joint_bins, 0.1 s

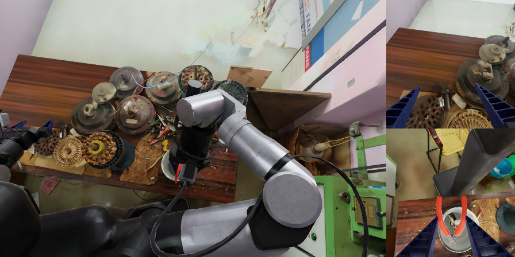R joints 58 -107 -55 -123 -130 88 136, 126 -303 269, -52 33 -79, 41 90 10, 48. L joints -7 8 6 -137 14 82 91, 437 217 206, 79 -12 -60, -14 -99 2, 103. Camera 98 -331 949, 25 -5 -97, -20 -98 0

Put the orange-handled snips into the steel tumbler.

139 104 137 138 124 114 120 12 128 128 128 128 128 128 128 255
